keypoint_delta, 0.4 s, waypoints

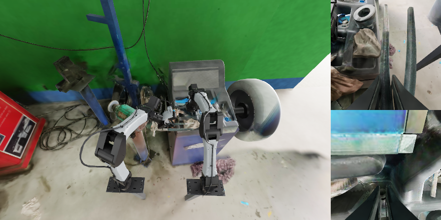R 201 789 608, 5 98 20, 100 -6 6, 10. L 45 697 433, 79 62 0, 1 -1 -100, 17. Camera 1676, 0 79 62, 100 0 0

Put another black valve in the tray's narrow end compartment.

R501466494506497515492498514 L500500500500500515500500485
